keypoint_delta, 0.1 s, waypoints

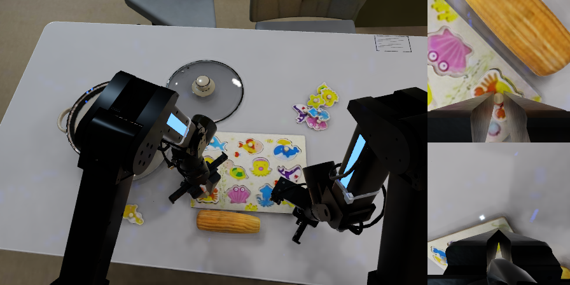R 173 827 241, -10 95 29, -55 19 -82, 0. L -63 827 281, 18 97 -19, -77 1 -64, 11. Camera 850, -5 89 46, 100 6 0

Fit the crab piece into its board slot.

R502504492504505488504503488 L493504491502499501486501487
